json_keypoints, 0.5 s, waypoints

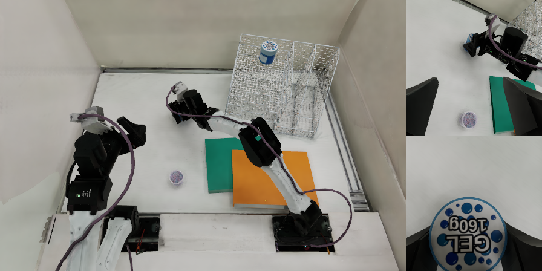R 502 154 35, 65 60 -47, 68 -74 0, 65. L 232 269 299, 96 -12 -25, 2 -88 48, 88. Camera -170 42 953, 51 0 -86, -1 -100 -1
{"right": {"points": [424.1, 82.0, 90.8, 473.7, 185.1, 34.9, 531.1, 122.5, 34.9]}, "left": {"points": [117.1, 283.5, 329.6, 233.2, 221.8, 324.8, 231.4, 316.7, 273.4]}}

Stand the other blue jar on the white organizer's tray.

{"right": {"points": [419.7, 69.7, 145.9, 480.3, 162.0, 88.4, 522.3, 110.6, 88.3]}, "left": {"points": [117.1, 283.5, 329.7, 233.1, 221.7, 325.0, 231.4, 316.7, 273.6]}}
